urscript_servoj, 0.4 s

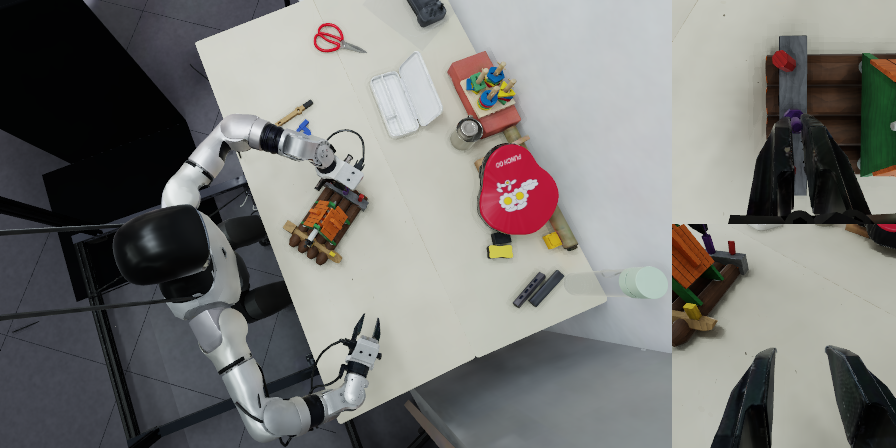R joints -39 -92 77 14 86 -33 50, 294 -248 120, 59 72 -37, 77 -63 0, 30. L joints -83 52 -67 13 -60 59 -29, 366 90 89, 28 -41 -87, -83 -56 0, 6. Camera 240 -160 1040, 7 17 -98, 93 -37 0
servoj([-0.6884, -1.6068, 1.3442, 0.2423, 1.5096, -0.5760, 0.8810]) # right
rq_move(161) # right
servoj([-1.4484, 0.9061, -1.1611, 0.2227, -1.0557, 1.0347, -0.5049]) # left
rq_move(236) # left

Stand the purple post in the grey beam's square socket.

rq_move(158) # right
servoj([-1.4484, 0.9061, -1.1619, 0.2286, -1.0543, 1.0296, -0.5121]) # left
rq_move(191) # left
